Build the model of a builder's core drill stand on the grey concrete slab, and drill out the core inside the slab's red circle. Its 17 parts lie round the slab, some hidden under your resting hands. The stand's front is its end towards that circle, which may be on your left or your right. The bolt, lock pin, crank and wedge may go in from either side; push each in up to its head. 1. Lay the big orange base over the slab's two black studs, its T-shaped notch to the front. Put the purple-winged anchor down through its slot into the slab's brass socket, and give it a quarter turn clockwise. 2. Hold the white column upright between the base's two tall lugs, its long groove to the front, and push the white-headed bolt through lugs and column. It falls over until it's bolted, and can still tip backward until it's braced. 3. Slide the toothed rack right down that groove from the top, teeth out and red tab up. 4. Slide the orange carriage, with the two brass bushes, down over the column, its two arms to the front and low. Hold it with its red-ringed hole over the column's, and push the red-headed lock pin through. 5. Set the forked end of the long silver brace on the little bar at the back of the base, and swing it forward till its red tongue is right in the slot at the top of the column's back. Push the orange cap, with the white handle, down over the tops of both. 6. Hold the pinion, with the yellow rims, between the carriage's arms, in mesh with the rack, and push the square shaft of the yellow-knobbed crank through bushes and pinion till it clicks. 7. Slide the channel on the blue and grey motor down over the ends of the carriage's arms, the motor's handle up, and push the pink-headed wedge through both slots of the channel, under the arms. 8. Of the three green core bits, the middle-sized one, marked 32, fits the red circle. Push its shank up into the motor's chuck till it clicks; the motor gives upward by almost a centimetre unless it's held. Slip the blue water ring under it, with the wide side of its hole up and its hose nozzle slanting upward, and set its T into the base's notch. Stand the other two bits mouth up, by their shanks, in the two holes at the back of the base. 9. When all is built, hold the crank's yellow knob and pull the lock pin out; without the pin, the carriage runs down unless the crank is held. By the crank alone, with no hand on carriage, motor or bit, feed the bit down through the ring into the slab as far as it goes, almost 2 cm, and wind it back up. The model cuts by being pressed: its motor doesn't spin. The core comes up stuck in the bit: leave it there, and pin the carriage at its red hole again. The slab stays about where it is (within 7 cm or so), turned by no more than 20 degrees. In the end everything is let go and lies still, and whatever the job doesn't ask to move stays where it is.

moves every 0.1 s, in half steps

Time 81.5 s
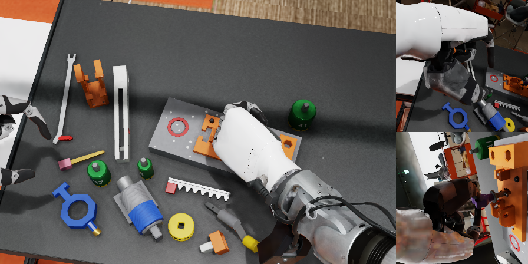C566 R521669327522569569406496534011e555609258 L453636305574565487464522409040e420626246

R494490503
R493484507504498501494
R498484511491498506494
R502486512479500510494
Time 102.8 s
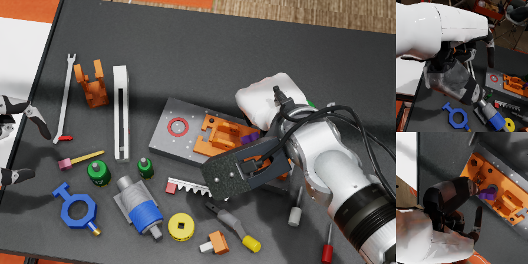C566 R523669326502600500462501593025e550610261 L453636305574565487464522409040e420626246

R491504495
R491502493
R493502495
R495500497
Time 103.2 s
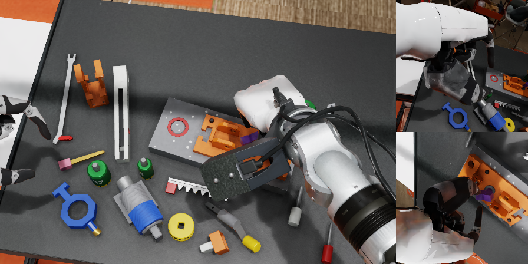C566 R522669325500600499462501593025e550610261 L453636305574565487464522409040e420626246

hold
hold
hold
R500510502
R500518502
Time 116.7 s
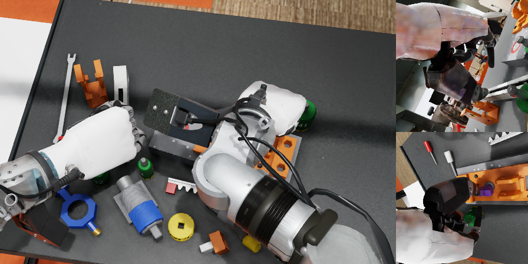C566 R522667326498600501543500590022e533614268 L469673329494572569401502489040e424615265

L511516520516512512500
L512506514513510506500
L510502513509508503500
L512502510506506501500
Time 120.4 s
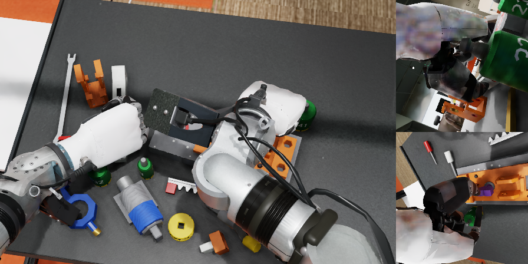C566 R522667326498600501543500590023e533614268 L469686339494566575400500492021e440626270

L502468498
L508452497
L518446497
L516462497
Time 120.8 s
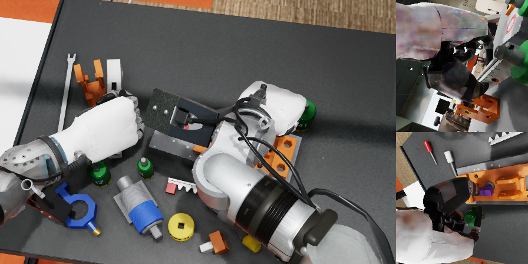C566 R522667326498600501543500590023e533614268 L468679339493566575400498493021e434621270

L512480500
L509492503
L501492506
L501492506
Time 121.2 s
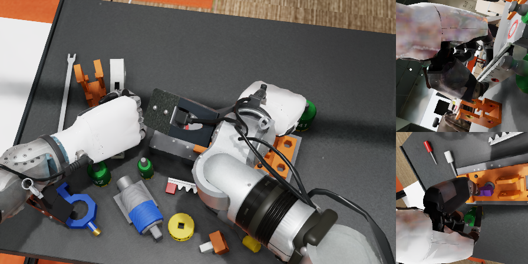C566 R522667326498600501543500590023e533614268 L469679338494567574400498494021e433620270

L501492506
L501492506
L501494504
L500496502
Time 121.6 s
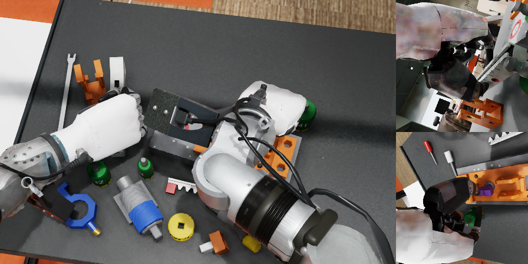C566 R522667326498600501543500590023e533614268 L469678339494567574400499493021e433620270

hold
hold
hold
hold
R515480493508490509500 L507486505495494493490
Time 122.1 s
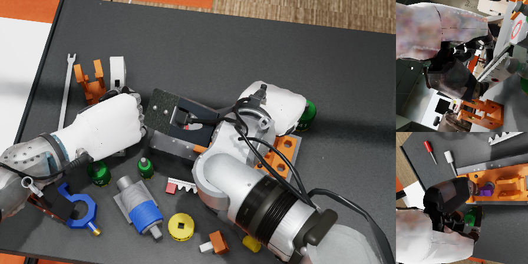C566 R523666326498600501542500591023e535614267 L470678339494567574400500492021e433620270

R530462487515478516500 L514472510489488486490
R536448474522468523500 L525470506480480479490
R517446467527460526500 L532476499474478476490
R512440460529460526500 L536480494470478477490
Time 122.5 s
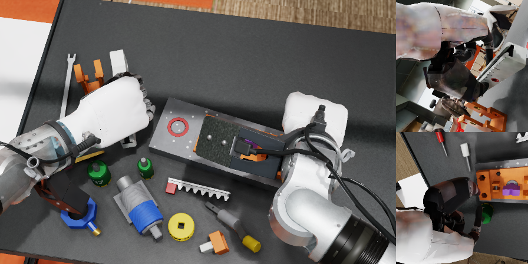C566 R534662319487599509530495595023e554615256 L473673340493575566402509480021e433618271

R511432458530460523500 L536480494470478477490
R498440474525470518500 L528484495479486483490
R498438474527472516500 L529484493479488483490
R509438466529474515500 L531484493479486483490
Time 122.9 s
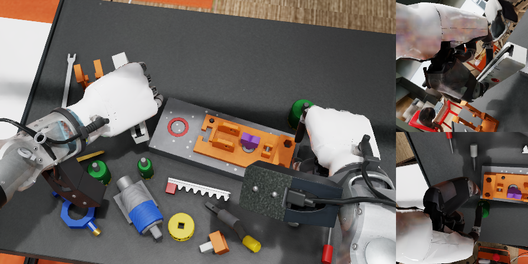C566 R537655312476596518514486598023e565612240 L476670340494584554407514467021e434617272

R520442462526476512500 L531482493479486483490
R506432464529474514500 L531482493481488483490
R508428462531476513500 L532480495481488483490
R515428455530476511500 L536480494481488481490
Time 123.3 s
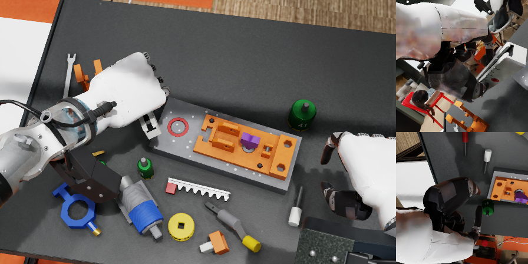C566 R544650302470592525504475597023e570604223 L480668339497590543412518457021e435616273

R509420458535476513500 L534478494479488481490
R512414462536478512500 L533478492479488481490
R516408461538480512500 L531480493479486483490
R510416484534486509500 L523484494486490488490
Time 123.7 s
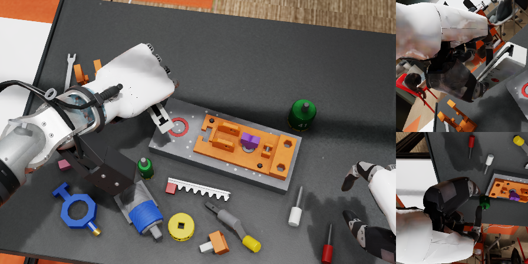C566 R547641292461586534496461592023e569595210 L484666338501595532418519447021e437616275

R506440501525490502500 L530480495483488485490
R501472506510496498500 L537472494478486479490
R502490502 L545466492471482474490
R502494502 L541466493469480473490
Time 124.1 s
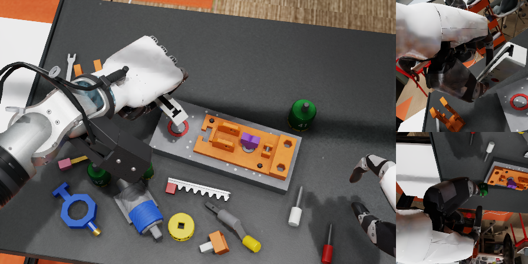C566 R547636292461583539491454588023e568596208 L489662337509598519426519436021e439615276

R502496500 L541468491467480473490
R504498499 L541468491467480473490
R502496500 L543466491467480475490
L543466489467480475490
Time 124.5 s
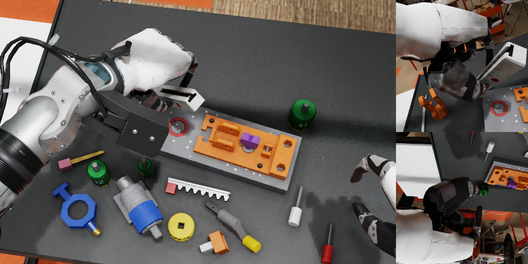C566 R547636292461583540493454589023e568596208 L495658336521598501438514423021e443615278

L543466489467480475490
L541466489469482473490
L541466491469482475490
L541466489469482475490
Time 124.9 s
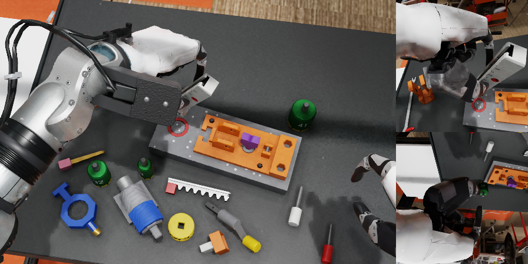C566 R547635292461583540493454589023e568596207 L500653334536592486451506413021e447613279

L543468489467482475490
L541470489467482475490
L541472489467482475490
L539476490469482475490
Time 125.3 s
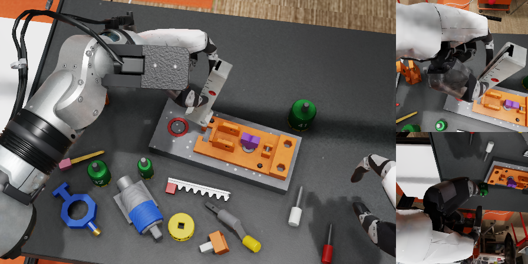C566 R547636292461583540493454589023e568596207 L506649333551582474463494407021e452612281

L527482493481490483490
L525492494484492487490
L527500493486494486490
L529502493486494486490
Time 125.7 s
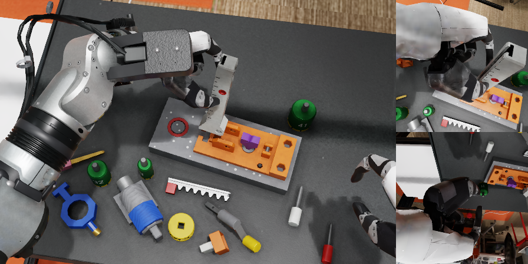C566 R547636292461583540493454589023e568596207 L509649332560573469470485406021e455612281

L520504497492498491490
L514506498
L512508498
L513508496504506499490
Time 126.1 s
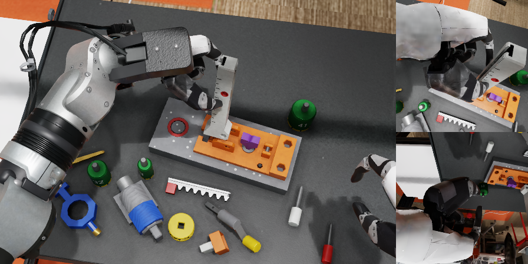C566 R547636292461583540493454589023e568596207 L510651332563571468472482406021e456612281

L513508496504506499490
L513504496504506499490
L511500494504506499490
L511498494504506499490
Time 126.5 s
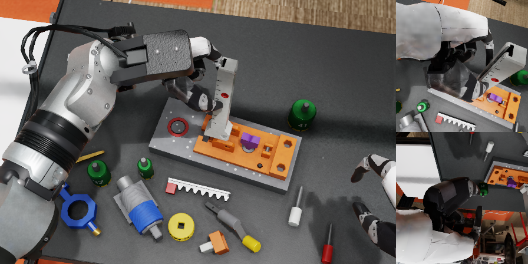C566 R547636292461583540493454589023e568596207 L510652332563570468472482406021e457613281

L513496494504506499490
L512496496504506501490
L509496494502506502490
L508496497
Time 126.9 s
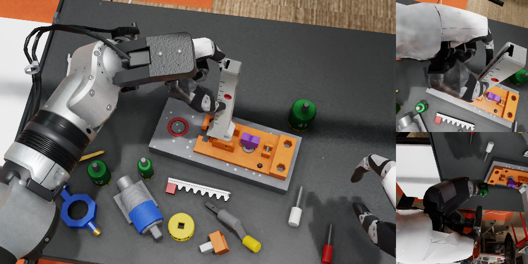C566 R547636292461583540493454589023e568596207 L511652332563571468470483406021e457613281

L504498497
hold
hold
hold
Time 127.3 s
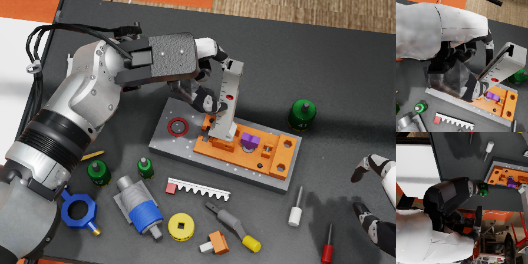C566 R547636292461583540493454589023e568596207 L512652331562571467469483406021e457612281

hold
L502502500
L504502499502500498490
L504506501
L502506502
L501506504
L501504504
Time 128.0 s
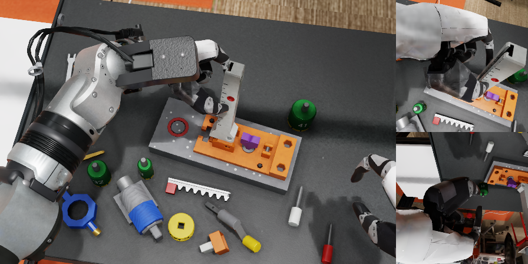C566 R547636292461583540493454589023e568596207 L512653332563571467469484406021e458613281

L503502504
L503500506
L503502504
L500504502
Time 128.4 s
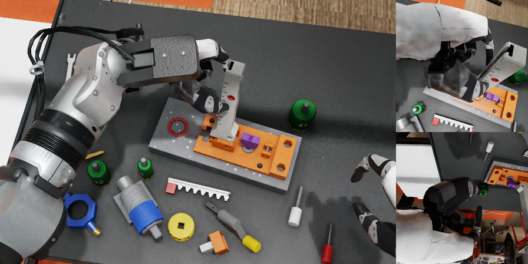C566 R547636292461583540493454589023e568596207 L512653332563571467469484406021e459612281

L500504500
L499504496504500499490
L499504494506500499490
L499504494508500499490
